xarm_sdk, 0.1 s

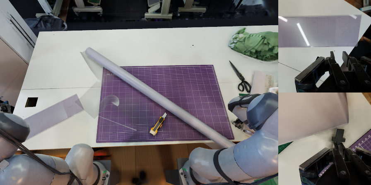R 283 -623 16, -1 0 -100, -71 71 1, 11. L 324 782 194, 0 -1 -100, -49 87 -1, 27. Camera 8 32 1056, 45 -1 -89, -3 -100 0
right.set_servo_cartesian([282.5, -622.7, 16.4, 179.7, -0.7, -134.9])
right.set_gripper_position(104)
left.set_servo_cartesian([324.5, 782.2, 194.4, -179.7, 0.0, -150.7])
left.set_gripper_position(259)

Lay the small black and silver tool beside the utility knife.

right.set_servo_cartesian([293.6, -601.7, 56.7, 179.8, -0.6, -135.0])
right.set_gripper_position(0)
left.set_servo_cartesian([324.5, 782.2, 194.4, -179.7, 0.1, -150.6])
left.set_gripper_position(256)
